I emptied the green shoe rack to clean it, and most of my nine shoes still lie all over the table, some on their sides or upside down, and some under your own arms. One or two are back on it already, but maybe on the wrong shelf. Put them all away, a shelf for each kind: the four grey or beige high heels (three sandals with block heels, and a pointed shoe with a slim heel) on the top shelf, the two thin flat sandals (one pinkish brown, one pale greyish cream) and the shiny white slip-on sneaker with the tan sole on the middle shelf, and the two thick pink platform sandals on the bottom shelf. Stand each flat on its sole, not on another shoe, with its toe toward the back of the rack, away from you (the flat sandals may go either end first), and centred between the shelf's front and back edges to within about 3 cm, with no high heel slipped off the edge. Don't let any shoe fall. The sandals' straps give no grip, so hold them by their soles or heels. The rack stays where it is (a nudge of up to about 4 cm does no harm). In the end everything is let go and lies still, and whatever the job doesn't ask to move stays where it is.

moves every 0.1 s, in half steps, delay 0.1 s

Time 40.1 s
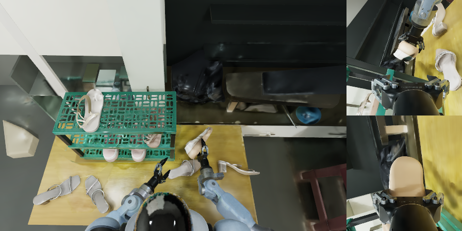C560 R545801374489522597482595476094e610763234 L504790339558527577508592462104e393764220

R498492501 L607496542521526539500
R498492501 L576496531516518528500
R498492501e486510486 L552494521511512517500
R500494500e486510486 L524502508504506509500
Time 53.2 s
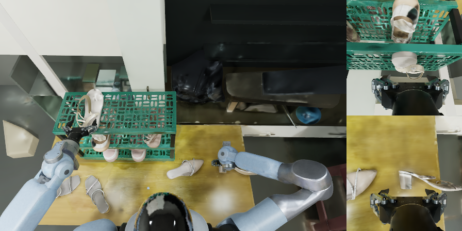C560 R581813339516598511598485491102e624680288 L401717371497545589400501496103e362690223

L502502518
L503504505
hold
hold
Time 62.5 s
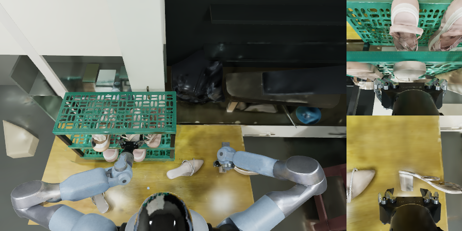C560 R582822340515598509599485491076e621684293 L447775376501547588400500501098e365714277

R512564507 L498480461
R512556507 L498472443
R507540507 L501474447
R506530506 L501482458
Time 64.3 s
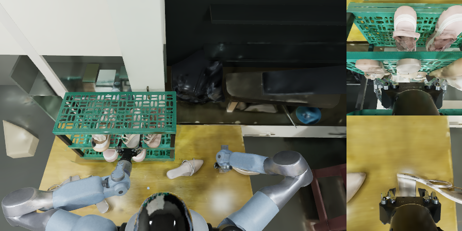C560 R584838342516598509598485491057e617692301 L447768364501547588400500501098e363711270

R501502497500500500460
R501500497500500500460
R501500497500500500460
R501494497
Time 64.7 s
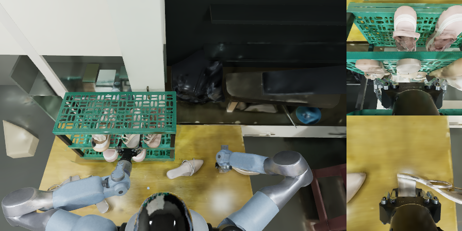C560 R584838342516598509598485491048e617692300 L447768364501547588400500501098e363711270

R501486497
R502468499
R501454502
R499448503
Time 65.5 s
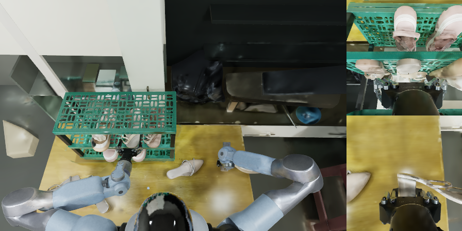C560 R584825342516598509598485491048e621685295 L447768364501547588400500501098e363711270

R501494502
hold
hold
hold
R491486504505500504490 L498500494503504498486
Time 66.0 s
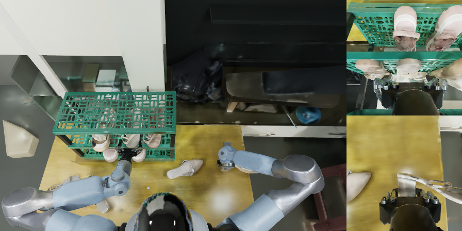C560 R584824342516598509598485491048e622685293 L447768364501547588400500501098e362711269

R478474507509498511490 L498498489505506497486
R453444512519494521490 L489500476508512494490
R435422517528492527490 L493494468512522492500
R417400517532488534490 L487502451513526491500
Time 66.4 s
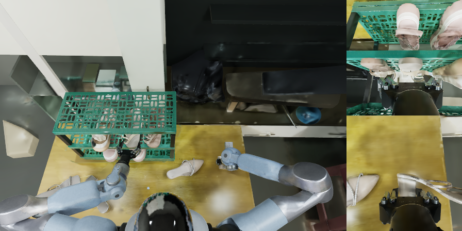C560 R579816344506598520600496492048e627684283 L448767362511541591401503511085e360707260

R412388515534484537490 L491500443517530489500
R413380514535482534490 L501518425514532488500
R416376510533480531490 L509526417514534488500
R418372511533478531490 L530548408507534493500
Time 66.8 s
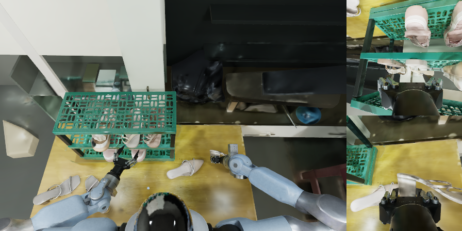C560 R562794347479589541598520506048e636691257 L450765349538526589407510536085e358697242

R423370515533478528490 L543564409502534496500
R427370513534476526490 L568578421494532502500
R427368513534474523490 L577590435491528511500
R430368510533474521490 L588592451487530516500
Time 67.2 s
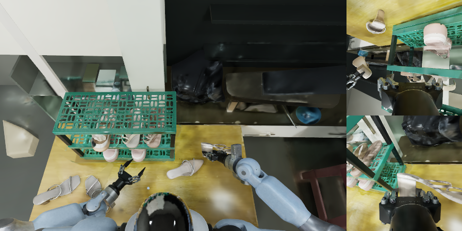C560 R547768349455571554589535529048e637704238 L462778332558525577419510558085e359698244

R432368509535474520490 L587600464484532520500
R433370508535472520490 L586598481488536525500
R432370507534470518490 L585598491490538528500
R435374510534470516490 L574588503492538527500e523576564
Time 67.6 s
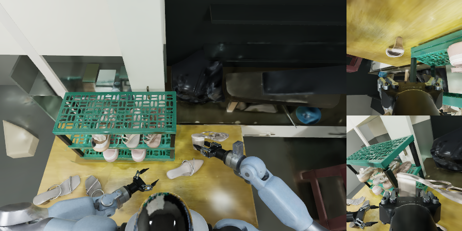C560 R531742350433549556574538555048e637708236 L481800324569544557435505576085e360711258

R435376510536470514490 L566580509492536524500e528572556
R436388509535468513490 L540556514495524518500
R436396509535466513490 L527536511498516511500
R435412514532464512490 L508516512499508506500
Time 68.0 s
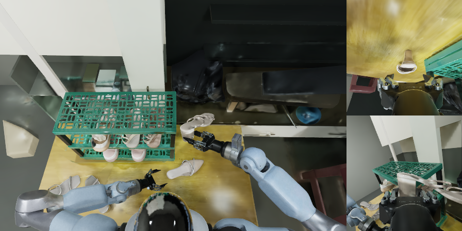C560 R516717350416527548554528579048e637698245 L493814324572558538453501588085e365723270

R432428517529464512490 L503504508
R428458522529460512490e466418621 L497500507
R422478523531456513490e449436644
R431522534523462513490
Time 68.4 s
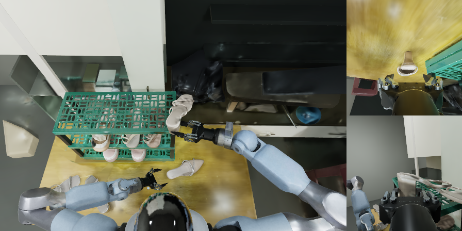C560 R500704352403509524525511596048e632681267 L493816325572559536455501590085e366724272

R440550540519466511490
R462570540509478506490
R478570539505490504490
R493554526
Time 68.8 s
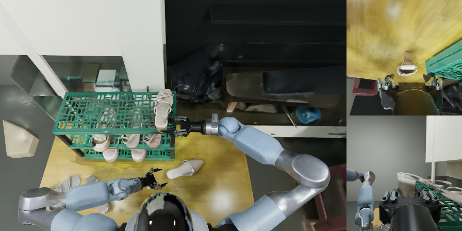C560 R489714357400501503503501600048e620678293 L493815325572559536455501589085e366724272

R498538516
R501518509
R499510503
Re503512501
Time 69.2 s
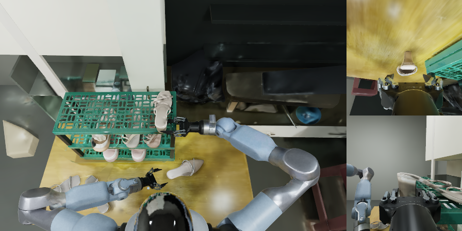C560 R488721360400500502502501600048e617681298 L493815325572559536455501589085e366724272

Re504512499
R501494502
R501494502
R499496503
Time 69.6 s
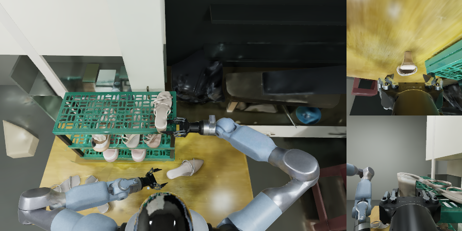C560 R488722360400500502502501600048e618682298 L493815325572559536455501589085e366724272

R499496503
R498496501
hold
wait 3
R500500500500500500522 L507504503
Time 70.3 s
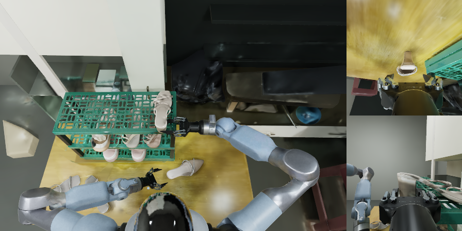C560 R488721360400500502502500600048e618682298 L493815325572559536455501589085e366724273

R502500499500500500522 L513510506
R502500499500500500519 L531522511500498500500
R502504499500500500506 L542534516
R510504501 L550540517
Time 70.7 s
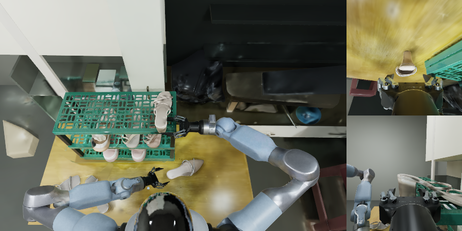C560 R488720360400499502502500600068e618682297 L497818327572559537454500589085e369728276

R519504499 L552544523
R546504501 L548540521
R568504501 L541536518
R583504505 L527528516
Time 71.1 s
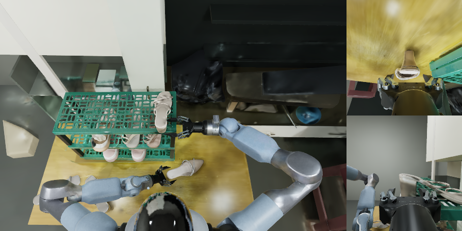C560 R494720359400499501501500600069e620683294 L507826332572559537455500589085e376737284

R587504504e532520455 L521520510e519526507
R568504505e524518465 L513514506e512520499
R547502505 L512508499
R522502500 L506504498
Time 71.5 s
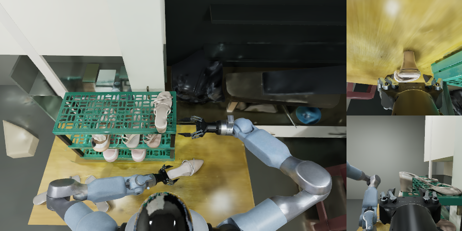C560 R509721360400499502502500600069e626686287 L511829334572559537454500589085e380741286

R509502503 L503502498
L503502498
L503502498
hold
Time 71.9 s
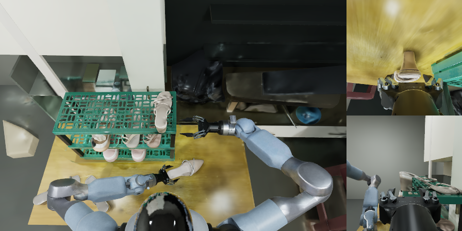C560 R511721360400499502502500600069e626686286 L511830334572559537454500589085e380742286

hold
hold
L502500499500498500460
L500500500500498500460
L501498497500500500460
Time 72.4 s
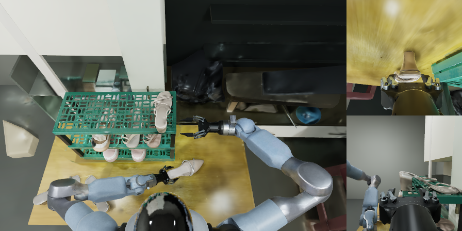C560 R511721360400499502502500600069e626686286 L511830334572559537454500589066e380742286

L500498500502500499460
L500498500500500500460
L500500500500500500460
hold
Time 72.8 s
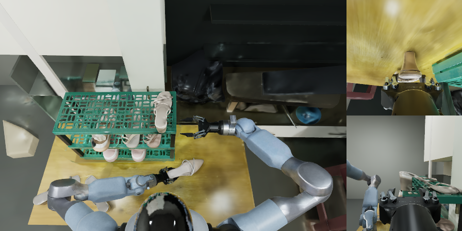C560 R511721360400499502502500600069e626686286 L511830334572559537454500589058e380742286

hold
L500492500
L500484500
L501466502
L501452504
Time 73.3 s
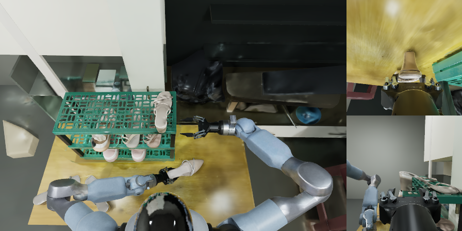C560 R511721360400499502502500600069e626686286 L511828333572559537454500589058e380741286

L504444507
L503444505
L502456503
L503468505
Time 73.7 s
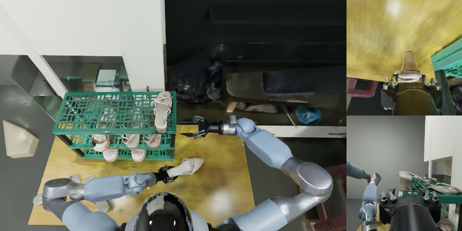C560 R511721360400499502502500600069e626686286 L511819333572559537454500589058e377737285

L502484503
L501492504
L499496506
L501496504
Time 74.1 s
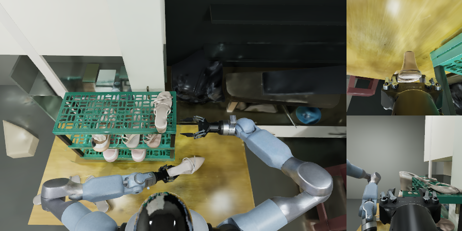C560 R511721360400499502502500600069e626686286 L511817333572559537454500589057e377736285

L501496504
L501496504
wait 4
L488490493499500496490
L477478487499498491490
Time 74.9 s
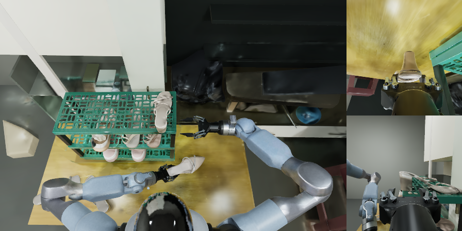C560 R511721360400499502502500600069e626686286 L511816334572558537454500589057e375735284

L452456474497498485490
L437436460494500477490
L418420456498496475490
L411410453497496473490
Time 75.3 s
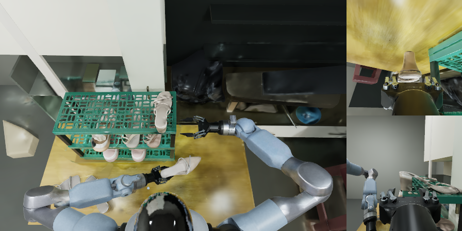C560 R511721360400499502502500600069e626686286 L500805328579549537454508588057e367725272

L410404452498498475490
L411402461500496478490
L416398464501494483490
L418394468502494484490
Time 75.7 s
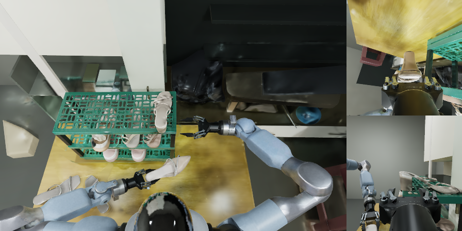C560 R511721360400499502502500600069e626686286 L482784320586535538454517587057e359703249

L420388474506494487490
L420388481506492491490
L423386489507490496490e547378409
L425382492509490499490e561382414
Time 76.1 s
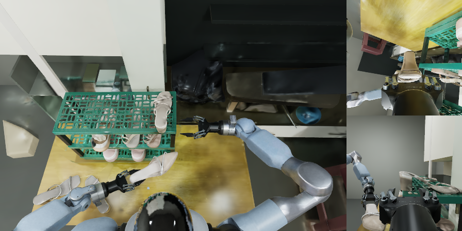C560 R511721360400499502502500600069e626686286 L465761315586526544451519585057e363681226

L427388496508490504490
L428386507509486506490
L430384520508482512490
L431384529507478514490
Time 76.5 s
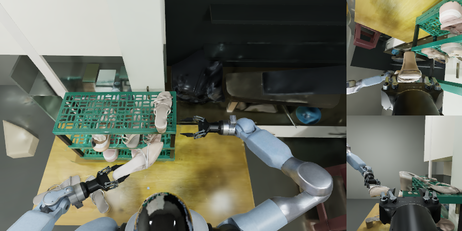C560 R511721360400499502502500600069e626686286 L450737315581525553443514581057e379660207

L432386543507474517490
L431392555504472521490e590448452
L431404573501466523490e578444477
L428420584495460525490
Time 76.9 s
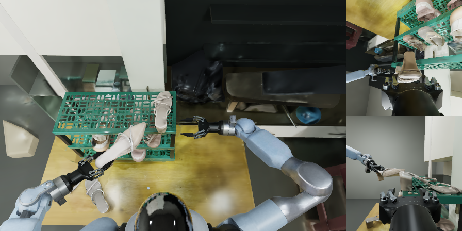C560 R511721360400499502502500600069e626686286 L435714325565532569426505567057e397650194

L433440595493456522490
L434454606489452519490
L439482610483450514490
L439498615482450509490
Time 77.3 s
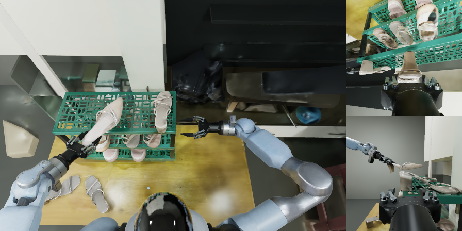C560 R511721360400499502502500600069e626686286 L420703346532545583407498537057e405639199

L450526605481456503490
L456542599481462501490
L472556577484474498490
L483558557490486499490
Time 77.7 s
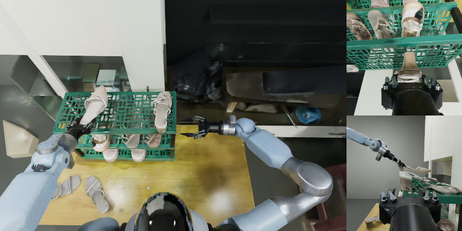C560 R511721360400499502502500600069e626686286 L410708367505556583400500506057e405626222

L491548533494494499490
L495538518
L497522509e481508518
L498512504e486508507
